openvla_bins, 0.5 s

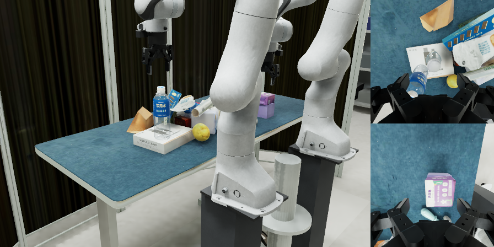R 389 -203 1728, -2 94 33, 74 24 -63, 85. L -106 -209 1394, 1 94 34, 71 -24 66, 85. Camera 564, 0 -94 -34

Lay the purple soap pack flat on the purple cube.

128 129 129 126 128 128 255 128 128 128 128 128 128 255
